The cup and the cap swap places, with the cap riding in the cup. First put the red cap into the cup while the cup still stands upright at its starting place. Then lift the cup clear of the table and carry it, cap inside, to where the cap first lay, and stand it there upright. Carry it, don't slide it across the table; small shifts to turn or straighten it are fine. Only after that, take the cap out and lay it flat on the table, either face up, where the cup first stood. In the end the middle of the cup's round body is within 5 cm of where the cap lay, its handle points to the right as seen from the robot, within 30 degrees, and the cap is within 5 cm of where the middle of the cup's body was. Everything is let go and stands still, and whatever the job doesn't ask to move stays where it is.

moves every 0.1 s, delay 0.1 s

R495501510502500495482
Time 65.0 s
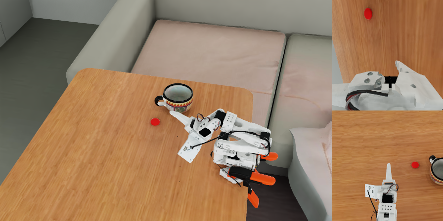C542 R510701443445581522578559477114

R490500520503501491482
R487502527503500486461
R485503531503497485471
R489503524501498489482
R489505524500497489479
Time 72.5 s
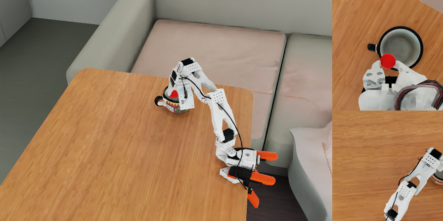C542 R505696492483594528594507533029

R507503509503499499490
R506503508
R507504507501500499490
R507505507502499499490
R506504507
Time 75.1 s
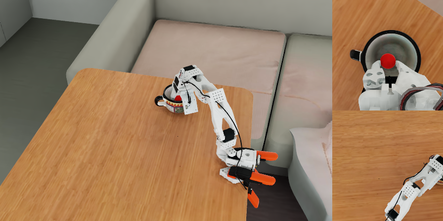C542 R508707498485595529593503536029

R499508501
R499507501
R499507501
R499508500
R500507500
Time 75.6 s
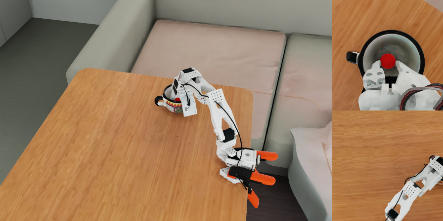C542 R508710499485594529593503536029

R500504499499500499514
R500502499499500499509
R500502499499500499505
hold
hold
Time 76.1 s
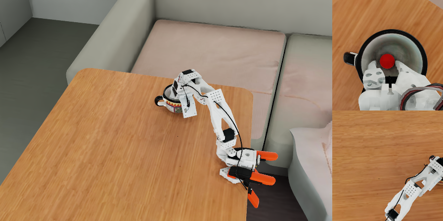C542 R508711499485595529593503536037

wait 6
R501494502502501501500
R502489503503501502500
R502482500503501501500
R503476498
R503470494502501501500
R503464493503502503500
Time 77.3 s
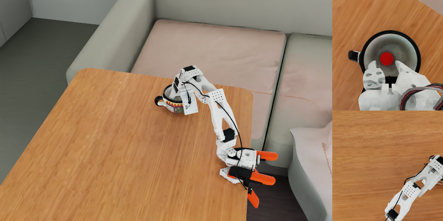C542 R509704498485594530593503536037

R511470500504507503500
R516481506504509503500
R518486507503509502500
R512490504502506501500
R509497504500505501494
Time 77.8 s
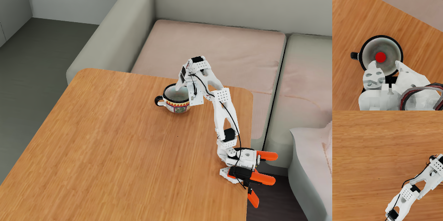C542 R515696499486593535596504528037

R508501505500505501494
R508502505500505501495
R506503504499504500500
R505504504499503500500
R505504504500504500500
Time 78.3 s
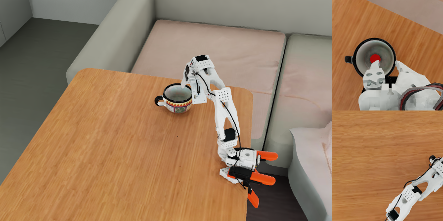C542 R518696501487592536597504524031

R506504504500504500500
R505504503499503500500
R503502501
hold
hold
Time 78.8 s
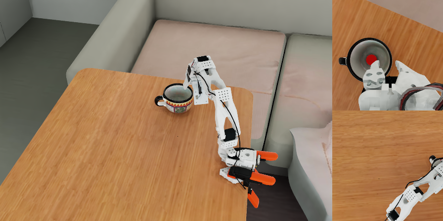C542 R520697502489593535598504521031

hold
R499505501499501500500
R497510500497501500500
R497510500
R497508500498499500494
R496507500499499500494
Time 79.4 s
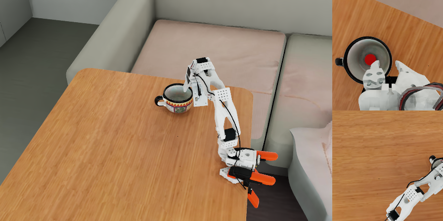C542 R520701502490594531598504519029

R496507500
R497506500
R497507498499499500495
R497508498499499500495
R497505498
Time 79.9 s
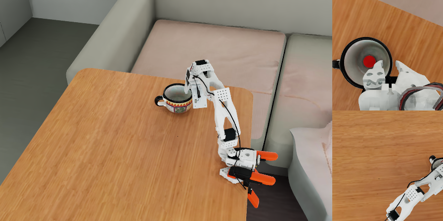C542 R519704502490594531598504519023

R497502499500499500479
R497499499500499500479
R497499499500499500489
R498499499500500500493
R498498500501500500493
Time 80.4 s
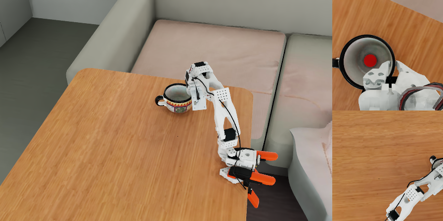C542 R519705502490595530598504520009

R499500500500500500493
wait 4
R499489500503500501493
R499478500505500502493
R499472497507500502493
R499466496509499503493
R499470493508500503493
R499479489505501503493
R499485484503500502493
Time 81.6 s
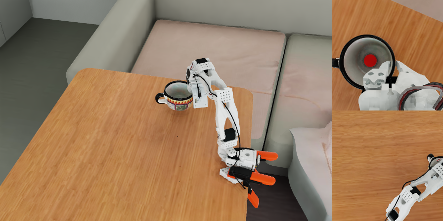C542 R519699497490595529598505520009

R498484483504500503493
R496482482505500504493
R493485480504499504493
R484489478503499505493
R477490479504498507493
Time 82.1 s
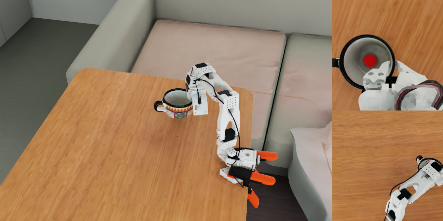C542 R517698484489597523598507519009

R478491485505498507493
R480493492505498506493
R480494497504498506493
R481495498504499505493
R484496500503499505493
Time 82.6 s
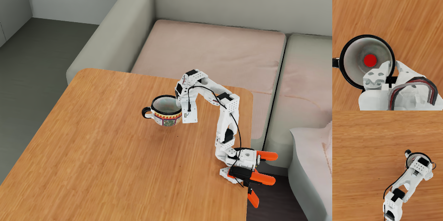C542 R508699477484596522597511522009

R486495502504499504493
R489493503504499504493
R492495504504500504493
R494497505504500504493
R494498505504500504493
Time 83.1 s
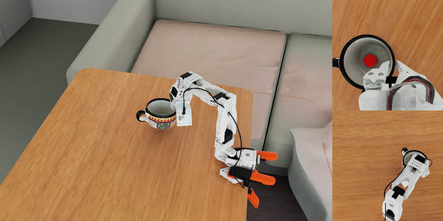C542 R504701476482596521596513523009

R495500504504500503493
R496500503503500503493
R497497503503500503493
R497494503503501503493
R497494504503501503493
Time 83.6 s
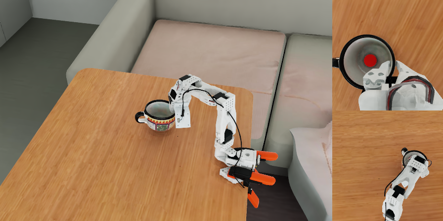C542 R503703476482596522596513523009

R497494503504500503493
R497493504504500503493
R497492504504500503493
R498494503503500503493
R498494503503500502493
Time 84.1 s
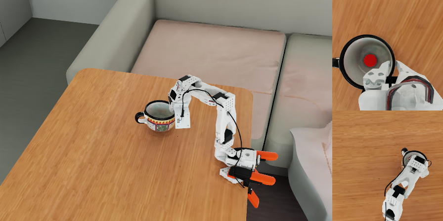C542 R503703476482596522597513522009

R498494502502500502493
R499496501
R499497501
hold
hold
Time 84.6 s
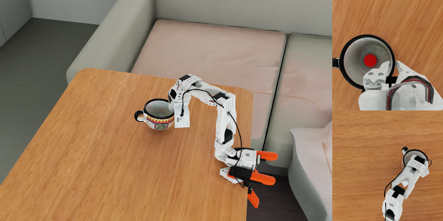C542 R502702477480595523596515523009

hold
R501504501
R501507501
R501510500
R503514499
R503510499499500499514
R502506499498500499511
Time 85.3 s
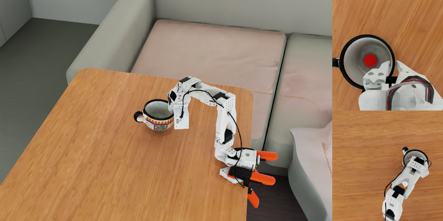C542 R501703478477594527596517523010

R503506498498500498508
R505512495495500496500
R505512495495500495500
R505513496495500495500
R507504497496501496507
R509493499497502497507
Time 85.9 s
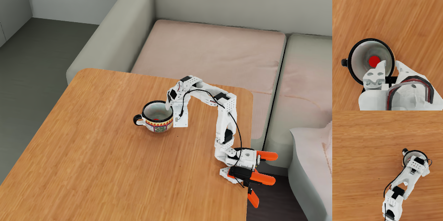C542 R501702478475593529596518523020

R506484499496501496507
R502476501496499496500
R501487501493497492500
R502500500489496489500
R503509500489497490500
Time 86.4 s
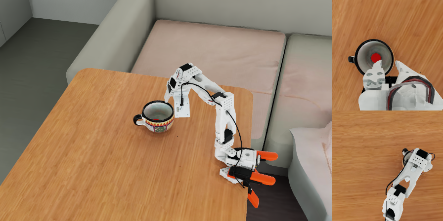C542 R502693478484597520596511524026

R502512501492498492500
R503513500492498492500
R502511500493498494500
R502509500495499496500
R502506499497499497500
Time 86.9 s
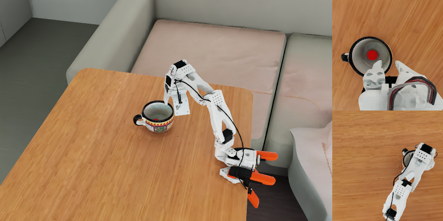C542 R502696479491599511597506525026

R502504499498499498500
R502504499498500498500
R502504499
R502504499498500498500
R502503499
R501502500
R501501500
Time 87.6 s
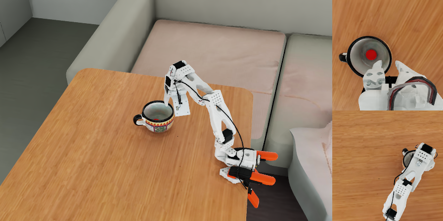C542 R503697479493599509597505525026

hold
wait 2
R498506500498499499500
R496511499497498498500
R497510499497498498500
R497508498
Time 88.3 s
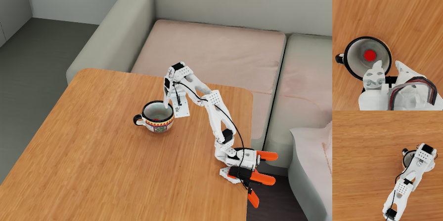C542 R502700479495600507597503526026

R497507498498499499500
R497507498
R497506499
R497506499500499500494
R496506499501498501494
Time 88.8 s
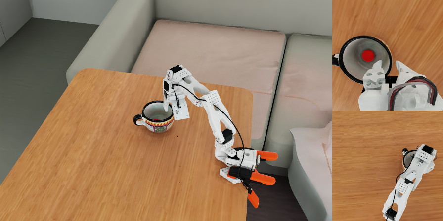C542 R502703479497600504596502526025

R496505498
R497502498500499500478
R497498500501499501479
R498499499501499501490
R498498501501500501493
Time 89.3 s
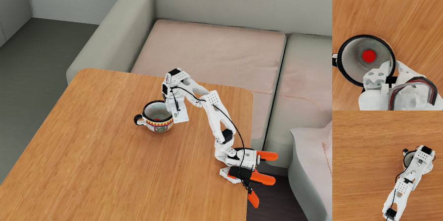C542 R502706478498600503596501528008

R498498500501500501493
R498498501501500501493
hold
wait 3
R499488500503500503493
R499477500505500504493
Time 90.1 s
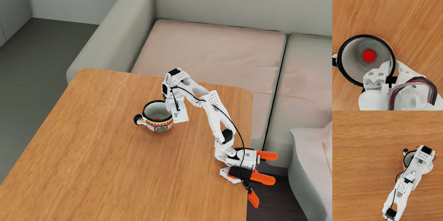C542 R502706478498600503596501528008

R499475499505507506493
R498476498506514508493
R498483497505518507493
R498490496503518506493
R498493495503518506493
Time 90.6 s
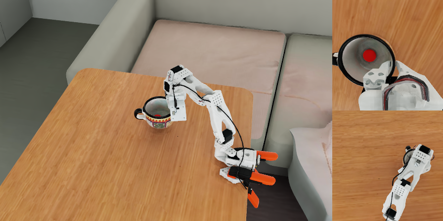C542 R503701475497600504600503505008

R497492495503518506493
R496491496503518506493
R496491496503518506493
R496491496503518506493
R495491496503518506493
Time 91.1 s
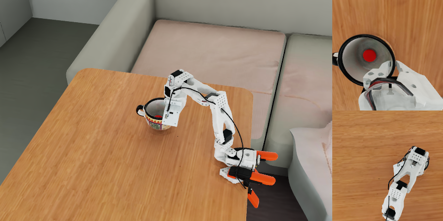C542 R503702472497600504597504474008

R494491497503518506493
R494491497502518506493
R493490497502518506493
R493490496502518506493
R493490496501518505493
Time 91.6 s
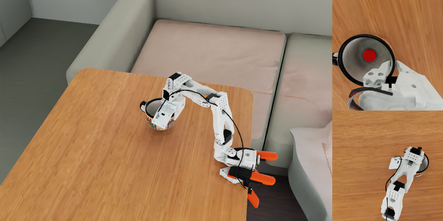C542 R501702469497600503582505443008

R492490497501518505493
R492489497501518505493
R491490498501518505493
R491491498500518503493
R492492498499518503493
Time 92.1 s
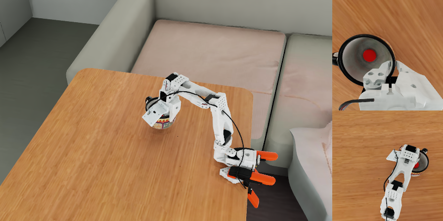C542 R499700466496600503557505418008

R492493498500518503493
R491493498500518503493
R491493499500518503493
R492493500500518503493
R493493501501518504493
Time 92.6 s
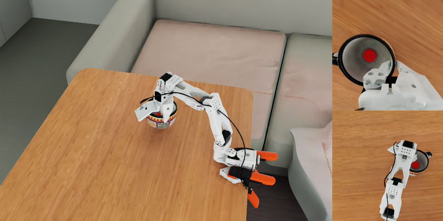C542 R496699465498600502526502404008

R493494501501518504493
R494494501501518505493
R493494501502518505493
R494496502501516504493
R494499502501514503493
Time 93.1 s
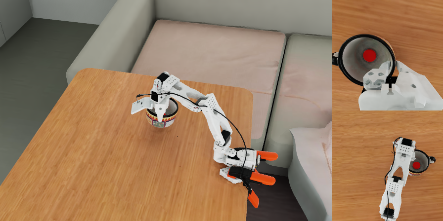C542 R493699466495600503490503401008

R496499501501508502493
R498496500501503502493
R497494500502501503493
R497494501502500503493
R498493501502500503493
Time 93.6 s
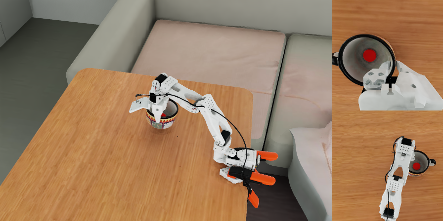C542 R493700466496600503483502401008

R498494501502501503493
R498495501
R499495500
R499496500
R499497500
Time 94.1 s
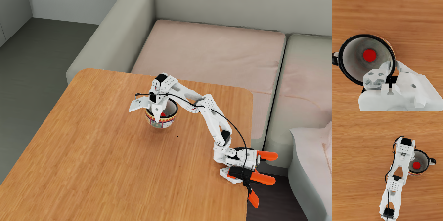C542 R492700466494600504483503402008

hold
hold
R500502501
R500506501
R502509500
R501510501
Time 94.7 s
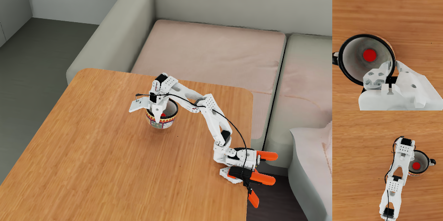C542 R493701466495600503483502402008

R501509501
R501509502
R501510501
R501510501
R501506501500500500514
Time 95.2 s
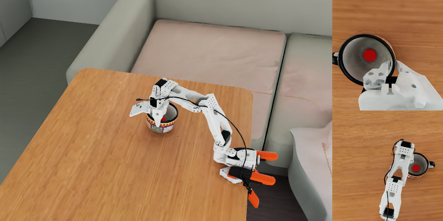C542 R493705466494600504483502402008

R501504501499500499511
R502506500499500498508
R504510499497500496500
R504511498497500495500
R504511498497500495500
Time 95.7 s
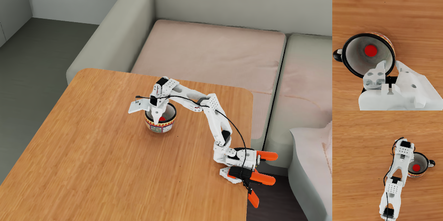C542 R491702466489599507483505402018

R504509499497500496500
R502497497498499497507
R501486495499498498507
R500479500501503502509
R500478505502507505505
R501487509502512505508
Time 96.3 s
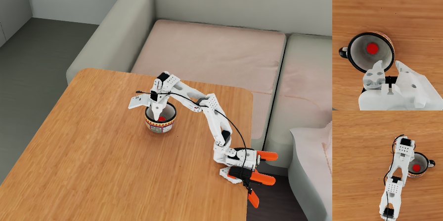C542 R491696466488599508481505402026

R502498512500516504506
R503502514500517504508
R502502513500515504506
R501502509500510503500
R500505506500507502505
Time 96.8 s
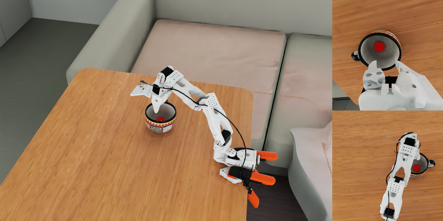C542 R492694471483598513457504410037

R500506506499506501500
R502507506499506500500
R502508506499507500500
R500507505499506501500
R501506503499504500500
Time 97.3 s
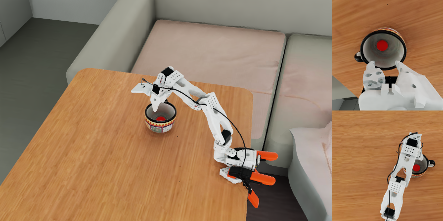C542 R492696474481597515448503415040

R502504502
R501503501
R501502501
R501503500
R501503500
